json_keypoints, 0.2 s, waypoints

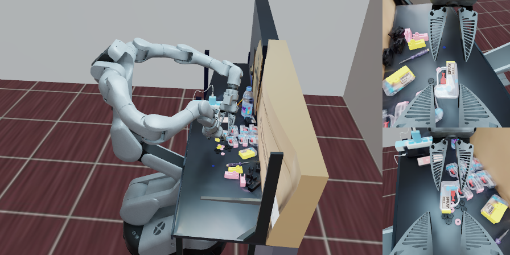R 487 15 94, 15 55 -82, 97 -26 0, 74. L 521 100 90, -15 -55 -82, -97 25 1, 57. Camera 511 -1551 1239, -9 82 -56, 99 10 0
{"right": {"points": [468.7, -51.3, 192.8, 441.4, 27.2, 94.4, 531.8, 2.7, 94.4]}, "left": {"points": [539.2, 166.2, 189.0, 484.0, 110.1, 90.6, 558.4, 90.6, 90.0]}}

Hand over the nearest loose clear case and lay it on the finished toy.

{"right": {"points": [468.6, -51.4, 192.7, 440.3, 27.2, 94.2, 532.5, 2.4, 94.1]}, "left": {"points": [542.5, 158.1, 195.7, 507.5, 96.9, 97.0, 541.7, 87.2, 97.3]}}
